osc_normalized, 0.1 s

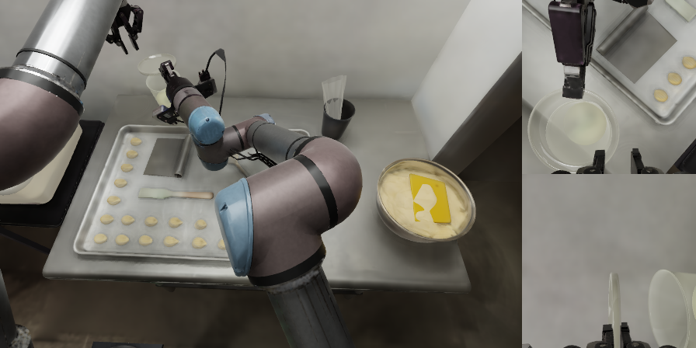R 754 303 220, 81 57 -15, -13 -9 -99, 8. L 772 385 290, 2 1 -100, -64 76 0, 25. Camera 87 -8 752, 53 3 -85, 4 -100 -1

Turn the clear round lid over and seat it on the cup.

[0.000, 0.000, 0.000, 0.000, 0.000, 0.000, 1.00, 0.000, 0.000, 0.000, 0.000, 0.000, 0.000, 0.44]
